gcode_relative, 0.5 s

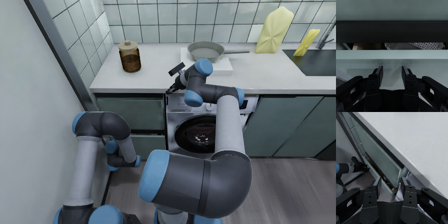R 597 -42 901, 41 50 -76, 78 -62 1, 35. L 621 341 356, 68 0 -74, 0 -100 -1, 35. Camera -126 -66 1496, 68 4 -73, 4 -100 -2

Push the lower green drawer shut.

T1 G91 G1 X3.0 Y0.5 Z8.6 A0.4 B-0.4 C0.1 S35.0
T2 G91 G1 X13.4 Y0.0 Z-0.6 A0.0 B-1.6 C-0.2 S35.1
